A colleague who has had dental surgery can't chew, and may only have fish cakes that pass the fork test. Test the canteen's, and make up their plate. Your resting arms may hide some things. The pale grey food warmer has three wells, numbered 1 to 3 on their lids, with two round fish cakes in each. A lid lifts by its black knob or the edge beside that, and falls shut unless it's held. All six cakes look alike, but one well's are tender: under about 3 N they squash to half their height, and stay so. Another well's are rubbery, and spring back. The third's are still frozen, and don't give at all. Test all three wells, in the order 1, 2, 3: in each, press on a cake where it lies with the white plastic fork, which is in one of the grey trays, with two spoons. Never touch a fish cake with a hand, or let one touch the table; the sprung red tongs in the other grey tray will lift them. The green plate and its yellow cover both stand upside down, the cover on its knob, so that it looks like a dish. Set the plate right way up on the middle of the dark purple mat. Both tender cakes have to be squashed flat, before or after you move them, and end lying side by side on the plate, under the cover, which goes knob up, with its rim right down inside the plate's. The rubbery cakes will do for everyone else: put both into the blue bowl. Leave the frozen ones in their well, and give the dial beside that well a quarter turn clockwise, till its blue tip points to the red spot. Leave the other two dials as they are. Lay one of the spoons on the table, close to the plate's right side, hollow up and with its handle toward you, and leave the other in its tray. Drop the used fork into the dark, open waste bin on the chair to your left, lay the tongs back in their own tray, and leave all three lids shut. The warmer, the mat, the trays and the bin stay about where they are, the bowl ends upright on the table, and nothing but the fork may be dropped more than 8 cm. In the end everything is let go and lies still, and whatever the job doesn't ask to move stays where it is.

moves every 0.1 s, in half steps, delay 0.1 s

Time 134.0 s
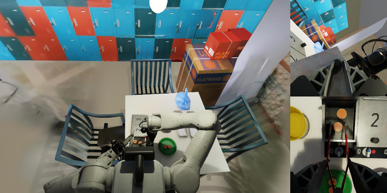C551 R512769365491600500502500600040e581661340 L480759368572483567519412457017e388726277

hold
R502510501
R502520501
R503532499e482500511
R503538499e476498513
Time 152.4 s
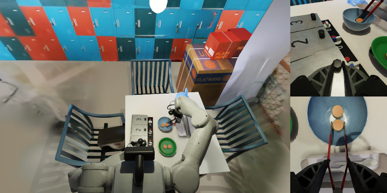C551 R571778408501600500502500600038e579667343 L505785368538563568589495455018e406742292

Re507508499 L500500500500500500516
Re508508497
R500502496
R502502496
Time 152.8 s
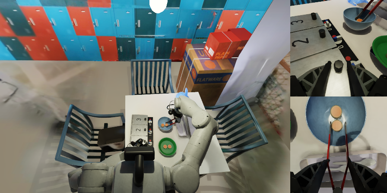C551 R570778409502600501502499600040e580668343 L504786368538563568589495455035e406742292

R502502496
R502502496
R503502497
R503502497
R503502497
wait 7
R500486500 L500498500
R500470500 L502496501
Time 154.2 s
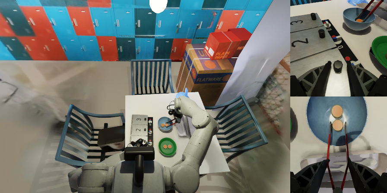C551 R570778408502600500502500600040e580667342 L505785368538563568589495455035e407742292

R501444503 L502494501
R501430503 L500490500501500503500
R502430505 L499490502
R514456502507514508500 L500484500501500503500
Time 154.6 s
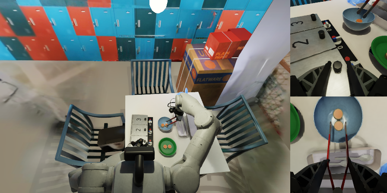C551 R570766408502600500502500600040e583663339 L505784367537563568589497455035e407743292

R529478500514528513500e555498457 L498480499500500504500
R534498498515532516500 L494476495498504504500
R526508501515530516500 L490476489497506503500
R528514497515532516500 L480486482495508502500
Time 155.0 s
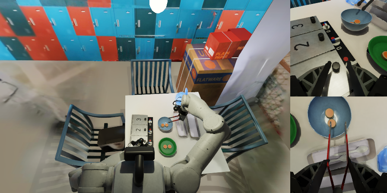C551 R576765408494599509520492598040e591662332 L505781366537565566588498453035e406742293

R529514498515532516500 L478494476494508499500
R529514498515532516500 L472502474493510501500
R529516500516532514500 L474506470491510500500
R528516497515532516500 L471506471491510500500
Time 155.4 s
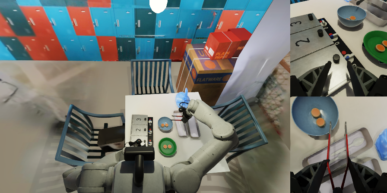C551 R584769408488596525547484587040e601667322 L501779360542569559584495446035e399737291

R529516496515530516500e539538450 L472506469492510498500
R530518496515532516500e536538451 L471504471494510499500
R529518498515532516500 L471506471493510501500
R529518498515532516500 L473506472493510501500
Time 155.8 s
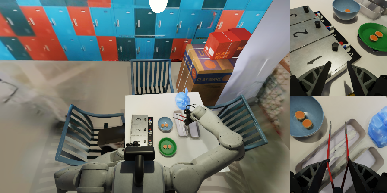C551 R590772408485592537565481574040e607673314 L497780354547571553580491440035e392730290

R530518496515532516500 L473504472492510498500
R529518496515530516500 L474504470492510498500
R530516496515530516500 L471504471493510501500
R532518497515532516500 L473504472491510500496
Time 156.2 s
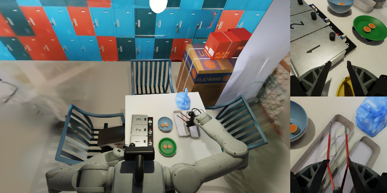C551 R597775408485585550582482555040e611678306 L492781348552573544575487435035e385722289

R532518497515532516500 L473504472492510498500
R530518496514530513500 L472504474494510499500
R532518497514532513500 L471506471493510501500
R530518496515532516500 L476504476495508502500
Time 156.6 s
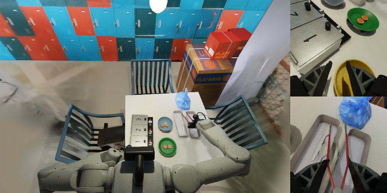C551 R604778407490578562594486532040e613682301 L488781341556575535569482430032e380713288

R531520495515532516500 L477504478496508500500
R533526495514532513500 L482502481494508499500
R533530495514530513500 L481504484496506500500
R529548496512524512500 L485502489497504501500
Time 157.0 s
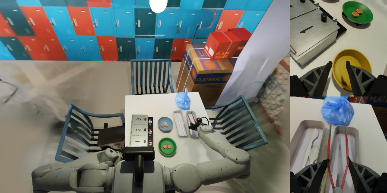C551 R611783407499568573600496505040e613685301 L484782336558576528564478426032e377706287

R524566496509520509500 L486502491497504501500
R513574495503510503500 L493502492
R507574494e483536541 L494502499
R503552497e486532525
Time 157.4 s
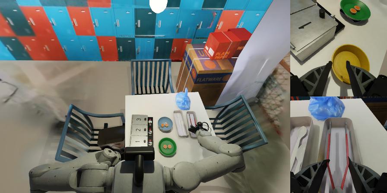C551 R614796407502565576600500497040e611689307 L483782335559577526563477426032e377704287

R503534499
R500514504
R501504503
R501498503500502500514
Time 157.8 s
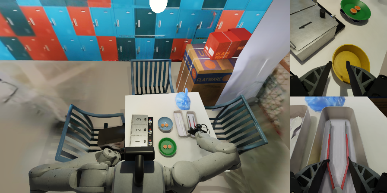C551 R614801406502566576600500497040e609693310 L483782335559577526563477426032e376703286

R501498503500502500510
hold
R498498504
R498498504
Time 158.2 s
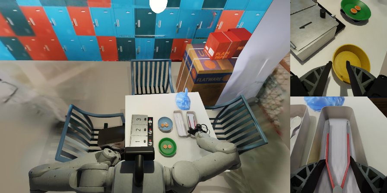C551 R614801406503566575600500496050e610692309 L483782335559577526563477426032e376703286

R498498504
R497484501
R498472499
R502460496
R501458494
R500462496
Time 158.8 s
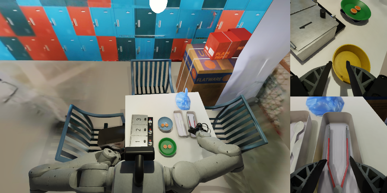C551 R614794405503566575600500496050e611690305 L483782335559577526563477426032e376703286

R497470497
R499476497
R500482500
R500484500
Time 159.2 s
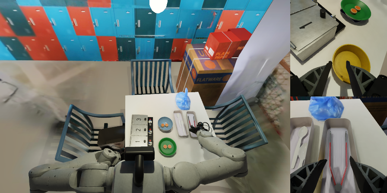C551 R614790405503566575600500496050e613688301 L483782335559577526563477426032e376703286

R501486498
R501486498
R500488500
R500488500
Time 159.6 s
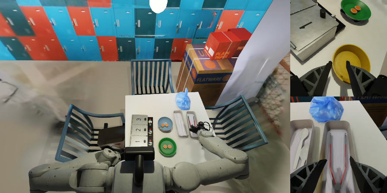C551 R614787404503566575600500496050e614687298 L483782335559577526563477426032e376703286

R500488500
R500492500
R500494500
hold
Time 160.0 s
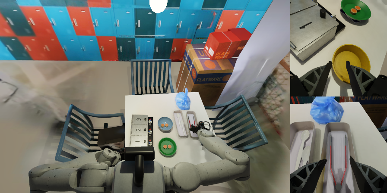C551 R614786404503566575600500496050e614687297 L483782335559577526563477426032e376704286

hold
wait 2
L503508503
L507516510
L515534516500500500493
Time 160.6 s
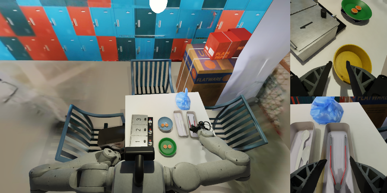C551 R614785404503566575600500496050e614687297 L483783336558577526563478426032e377705287

L519548520500500500493
L517546510498500499494
L513540500
L509532495
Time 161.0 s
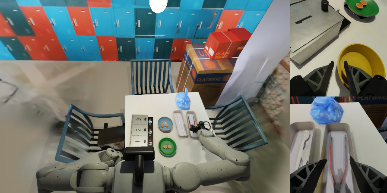C551 R614785404503565576600500496050e614687297 L485793339558577527563478426024e380713288

L508526493
L505514494
L504504495
L503500497500502500476
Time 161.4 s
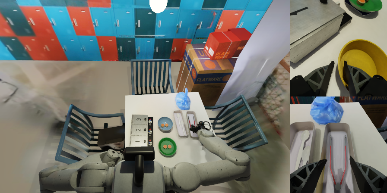C551 R614785404503565576600500496050e614687297 L486796338558577526563478426024e381715288

L502500496500502500476
L502500496500500500489
hold
hold
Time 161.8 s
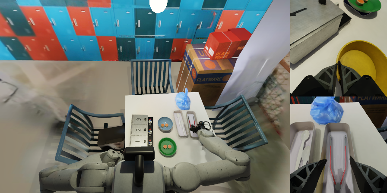C551 R614785404503565576600500496050e614687297 L486795338558577526563478425005e381715288

hold
L501492498
L501482498
L500460500
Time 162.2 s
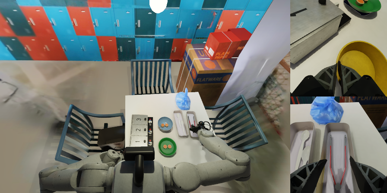C551 R614785404503565576600500496050e614687297 L486795338558577526563478426005e381715288

L498442504
L499450506
L500464504
L501482503
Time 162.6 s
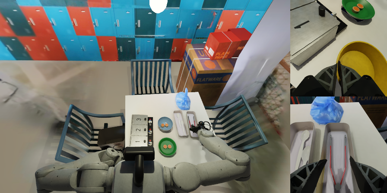C551 R614785404503565576600500496050e614687297 L486786337558577526563477426004e379711288

L500492504
L500498504
L501496503
L501496503
L501496503
L501498503
L501498503
L501496503
L501496503
L501496503
L501498503
L501498503
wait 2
R495498497501498503500 L506486507497500497496
R489494495504496506500 L508476510494498493496
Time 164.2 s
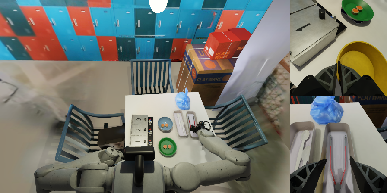C551 R613785404502565576600501496050e614687296 L486784338559577525563476426004e379710288

R476484489508494512500 L514454522490496484496
R468478483509494518500 L519440526483494479496
R475484486508496515500 L511454529491494487496
R470480484511494518500 L519458531488494483496
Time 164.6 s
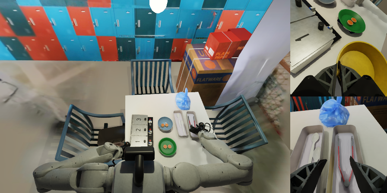C551 R609782401493561579599510501050e615687291 L489775342566572521562463431004e379709290

R456474475513490524500 L531452532480492476496
R453472467514490526500 L540452543480490471496
R450470470513490528500 L541460539480490473496
R451472468513490528500 L544470538478492472496
